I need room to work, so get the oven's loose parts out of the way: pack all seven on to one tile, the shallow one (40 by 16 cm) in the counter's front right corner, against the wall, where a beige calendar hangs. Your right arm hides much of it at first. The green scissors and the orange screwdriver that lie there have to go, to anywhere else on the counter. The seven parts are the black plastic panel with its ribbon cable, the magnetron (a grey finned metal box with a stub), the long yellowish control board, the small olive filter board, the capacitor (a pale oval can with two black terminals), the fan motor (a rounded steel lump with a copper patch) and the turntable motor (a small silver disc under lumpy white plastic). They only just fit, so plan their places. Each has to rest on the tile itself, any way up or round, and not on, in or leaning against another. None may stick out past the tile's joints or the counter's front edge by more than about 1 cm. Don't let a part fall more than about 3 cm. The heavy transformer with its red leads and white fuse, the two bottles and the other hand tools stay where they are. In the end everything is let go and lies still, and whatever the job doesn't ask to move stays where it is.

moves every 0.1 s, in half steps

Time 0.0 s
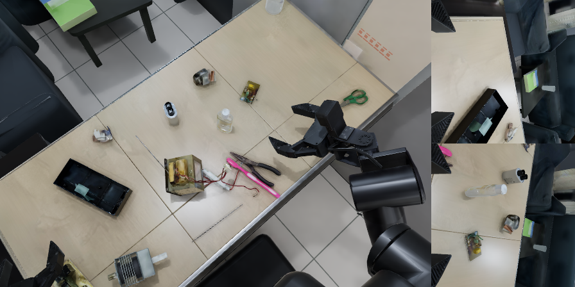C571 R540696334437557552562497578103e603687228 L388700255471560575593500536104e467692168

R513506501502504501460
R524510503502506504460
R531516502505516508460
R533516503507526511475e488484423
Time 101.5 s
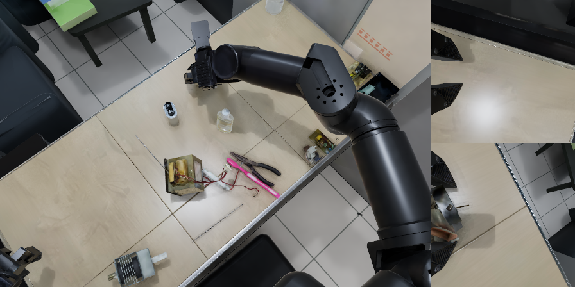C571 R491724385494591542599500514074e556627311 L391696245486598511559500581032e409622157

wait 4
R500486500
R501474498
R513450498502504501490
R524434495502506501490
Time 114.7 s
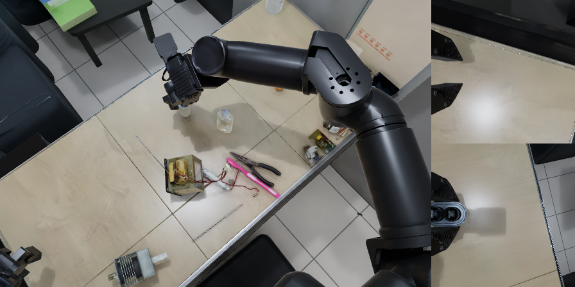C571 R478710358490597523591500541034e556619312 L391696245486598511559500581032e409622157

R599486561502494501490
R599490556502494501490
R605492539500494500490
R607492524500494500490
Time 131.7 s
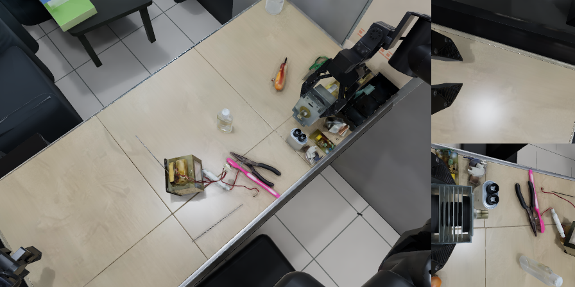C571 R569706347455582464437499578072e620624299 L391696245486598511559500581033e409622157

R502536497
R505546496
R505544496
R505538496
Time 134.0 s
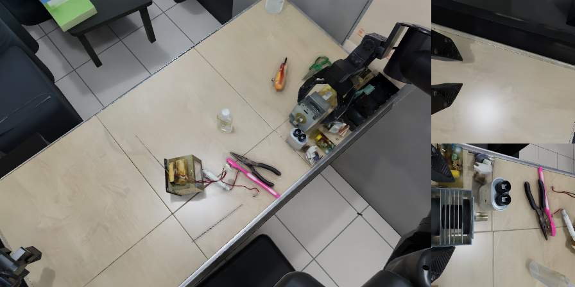C571 R570714346456582463437501578087e617627301 L391696245486598511559500581033e409622157

R495444504
R494434506
R494432506
R494432506
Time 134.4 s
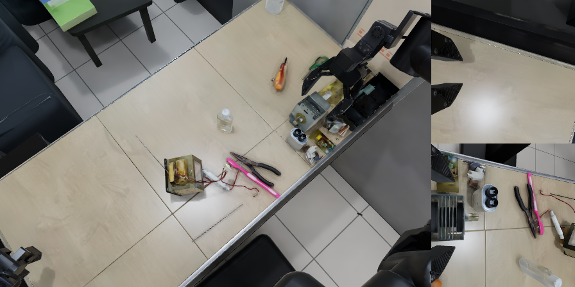C571 R570702346456582463437501578087e622623298 L391696245486598511559500581033e409622157

R492432505
R493458503
R495484504
R499496502
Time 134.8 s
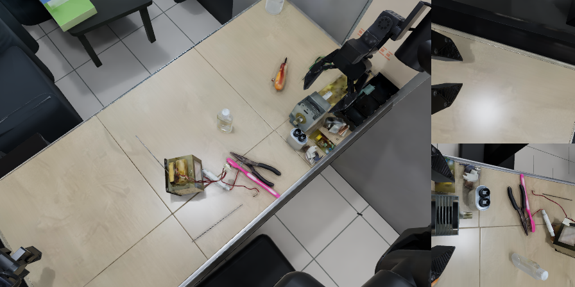C571 R569696347455582464437500578087e625621295 L391696245486598511559500581033e409622157

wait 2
R507492497
R515484490501500498500
R528474484507500492500
R534464478512500488500
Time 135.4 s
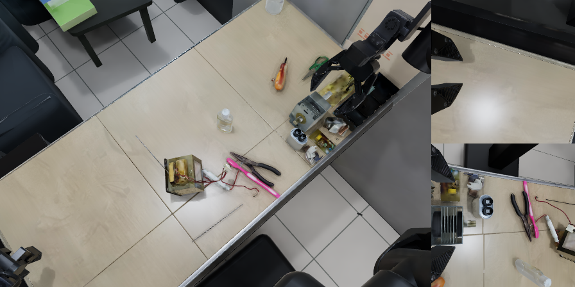C571 R574693344460585466437501578087e629620290 L391696245486598511559500581033e409622157

R540452472514500488500
R544446468518500485500
R540450472517500487500
R533456475513500489500
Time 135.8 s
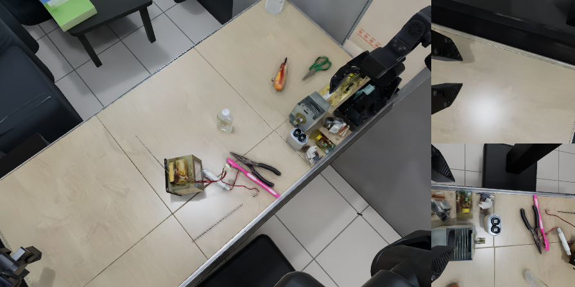C571 R584684338470592475437501578087e639621278 L391696245486598511559500581033e409622157

R525470482510500492500
R516478489508500495500
R508490495
R500496500
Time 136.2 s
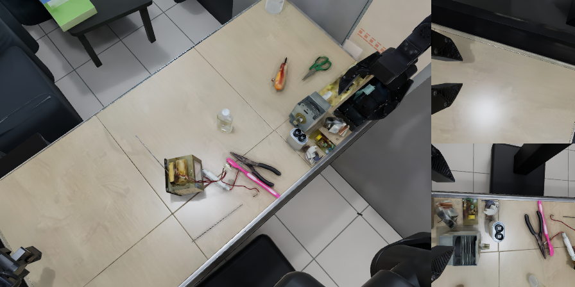C571 R587681335473594479437500578087e642621273 L391696245486598511559500581033e409622157

hold
hold
hold
hold
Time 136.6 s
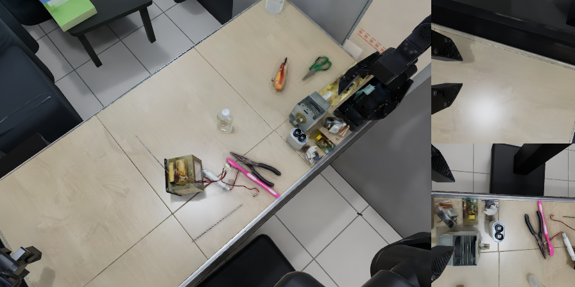C571 R587681335473594479437500578087e642621273 L391696245486598511559500581033e409622157

hold
hold
hold
hold
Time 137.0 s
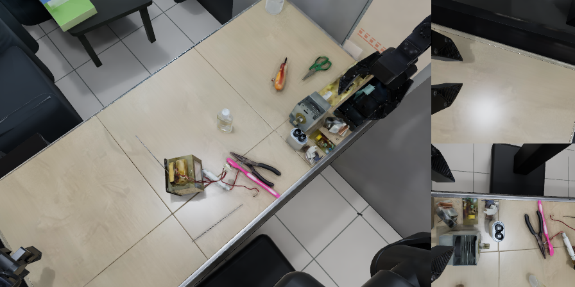C571 R587681335473594479437500578087e642621273 L391696245486598511559500581033e409622157

hold
hold
hold
hold
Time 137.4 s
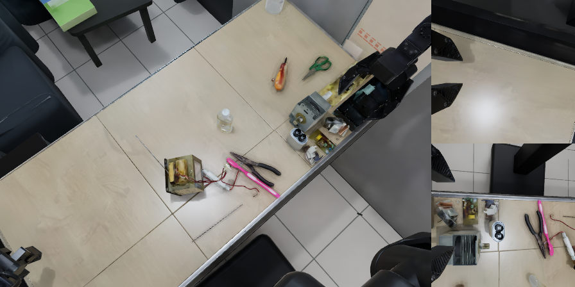C571 R587681335473594479437500578087e642621273 L391696245486598511559500581033e409622157

done
